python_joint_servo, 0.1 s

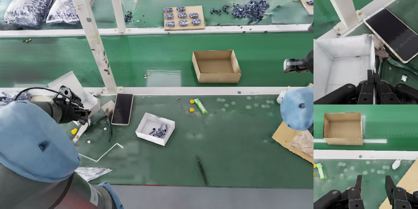R joints -81 -68 -122 -46 87 7, 477 -380 329, 55 3 -83, 2 -100 -2, 36. L joints -50 -89 -144 -22 56 75, 470 333 91, 52 -30 -80, -61 -78 -10, 3. Camera -9 -6 851, 56 6 -83, 3 -100 -5
right.servo_j([-1.408, -1.194, -2.122, -0.808, 1.511, 0.117])
right.gripper.move(0.036)
left.servo_j([-0.869, -1.551, -2.521, -0.384, 0.972, 1.302])
left.gripper.move(0.003)

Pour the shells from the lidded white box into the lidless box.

left.servo_j([-0.823, -1.767, -2.512, -0.130, 0.853, 1.241])
left.gripper.move(0.000)
